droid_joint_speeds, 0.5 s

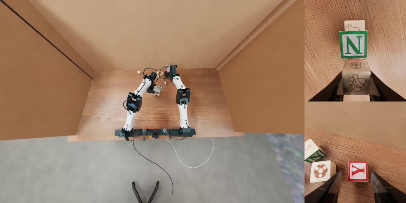R joints 8 156 133 -20 -8 -5, 679 -149 40, 70 21 -69, 28 -96 -1, 46. L joints -27 138 121 -70 11 83, 420 17 62, -4 -20 -98, -95 31 -2, 31. Camera 27 36 906, 32 -1 -95, -1 -100 1

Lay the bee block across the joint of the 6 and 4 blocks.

[-0.01, 0.12, 0.15, -0.03, -0.01, 0.00, 0.52, -0.01, 0.03, 0.03, -0.01, 0.00, -0.01, 0.83]
